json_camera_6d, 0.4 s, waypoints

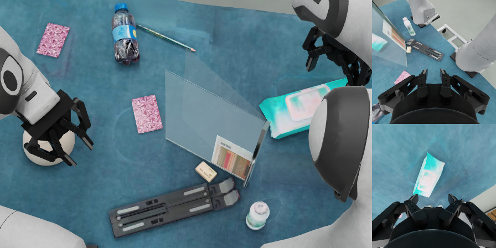R 289 -89 1168, -10 66 74, 67 60 -44, 85. L -209 51 1108, 42 63 65, -69 69 -22, 36. Camera 1219, 0 -36 -93
{"right": {"position": [0.289, -0.089, 1.168], "rotation": [0.733, -0.452, 0.508, 0.673, 0.595, -0.439], "gripper": 0.085}, "left": {"position": [-0.209, 0.051, 1.108], "rotation": [0.586, 0.360, -0.726, -0.691, 0.690, -0.217], "gripper": 0.036}}

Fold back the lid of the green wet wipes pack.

{"right": {"position": [0.297, -0.104, 1.230], "rotation": [0.488, -0.526, 0.697, 0.870, 0.359, -0.338], "gripper": 0.085}, "left": {"position": [-0.192, 0.106, 1.147], "rotation": [0.316, 0.366, -0.876, -0.822, 0.567, -0.060], "gripper": 0.036}}
